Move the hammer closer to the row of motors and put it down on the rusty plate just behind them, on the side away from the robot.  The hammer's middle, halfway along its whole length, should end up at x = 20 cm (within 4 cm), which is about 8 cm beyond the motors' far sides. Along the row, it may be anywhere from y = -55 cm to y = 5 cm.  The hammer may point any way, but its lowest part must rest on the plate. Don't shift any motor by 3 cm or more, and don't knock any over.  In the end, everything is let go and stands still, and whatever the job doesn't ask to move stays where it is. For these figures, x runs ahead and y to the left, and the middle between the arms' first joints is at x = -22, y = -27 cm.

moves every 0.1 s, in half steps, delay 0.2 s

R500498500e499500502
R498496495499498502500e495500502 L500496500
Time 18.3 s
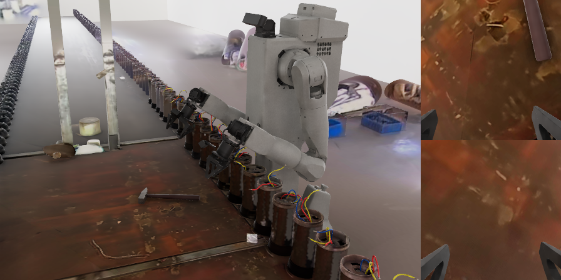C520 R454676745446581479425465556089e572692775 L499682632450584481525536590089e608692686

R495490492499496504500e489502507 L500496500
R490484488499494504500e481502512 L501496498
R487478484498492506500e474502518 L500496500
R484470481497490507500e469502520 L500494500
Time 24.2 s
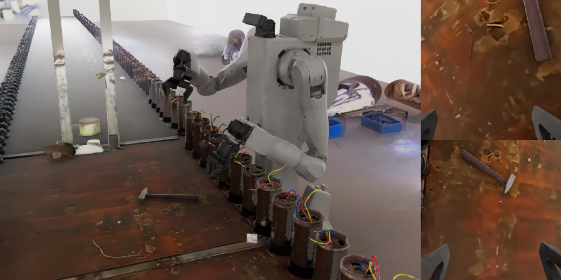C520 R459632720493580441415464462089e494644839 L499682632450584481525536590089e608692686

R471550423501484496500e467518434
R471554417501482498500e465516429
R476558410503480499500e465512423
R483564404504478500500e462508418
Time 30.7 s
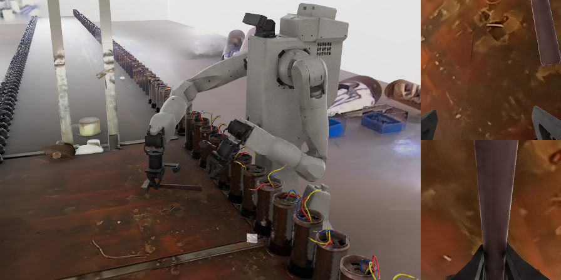C520 R443707662499600500484499401019e468634766 L499682632450584481525536590089e608692686

R527512572501518498490
R530506569501520498490
R529504564501518498490
R526506567501520498490
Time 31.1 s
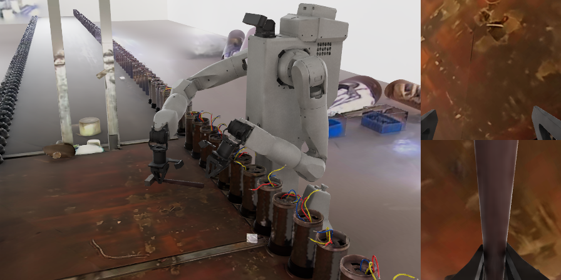C520 R448707676499600500469500405019e468635781 L499682632450584481525536590089e608692686

R527506572501522498490
R529506571501520498490e505496572
R531510571501518498490e508494571
R531508571501520498490
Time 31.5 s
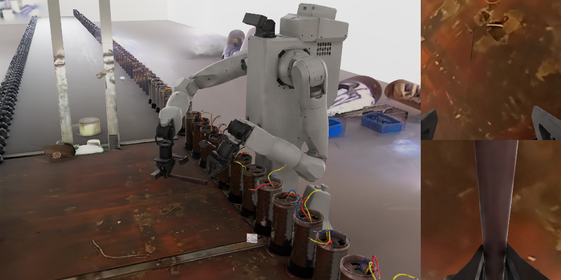C520 R452707687499600500458500409019e469636792 L499682632450584481525536590089e608692686

R530506569499520497490
R531514571501520498490
R535522573501520498490
R535524566501518498490
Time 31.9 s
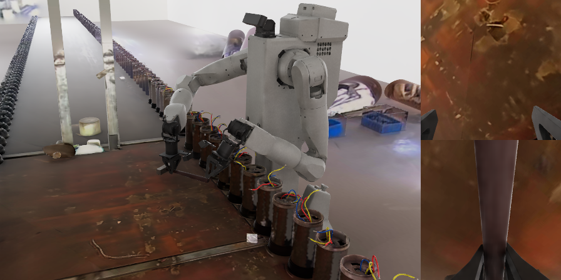C520 R457708700499600501445500416019e471635805 L499682632450584481525536590089e608692686

R533532559501514498490
R529538554501514498490
R520542533501508498490
R513542516
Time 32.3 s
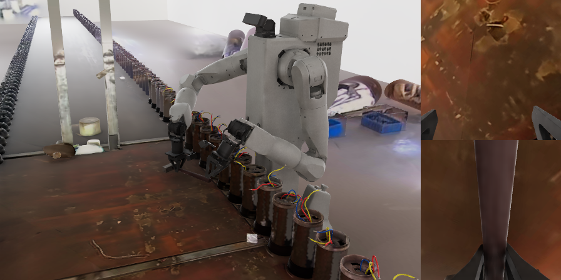C520 R463712713499600500435500424019e475637817 L499682632450584481525536590089e608692686

R506534502
R508526496
R510516497499500497517
R509512499501500498517
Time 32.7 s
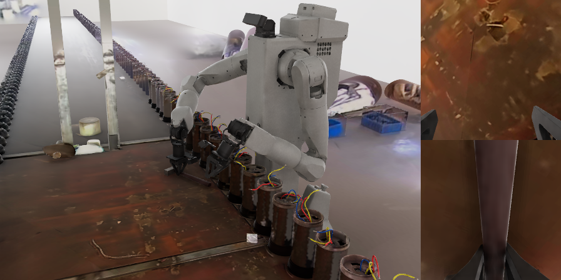C520 R463718715499600501433500426019e477638819 L499682632450584481525536590089e608692686

R508510501501500498515
R514514503
R513514505
R513514505
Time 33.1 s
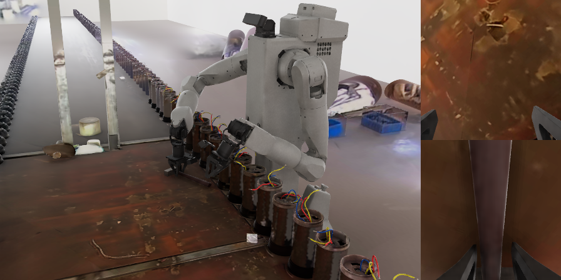C520 R463717714499600500433499426034e477639819 L499682632450584481525536590089e608692686

R510510502
R507488503501500498540
R506466502501500498540
R501430503500500500540
R493404502499500502522
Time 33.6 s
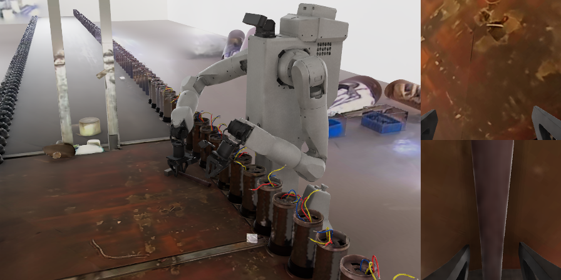C520 R465716714500600501434501425068e477637819 L499682632450584481525536590089e608692686

R487394501499502502510
R487402501
R494444504
R497480503
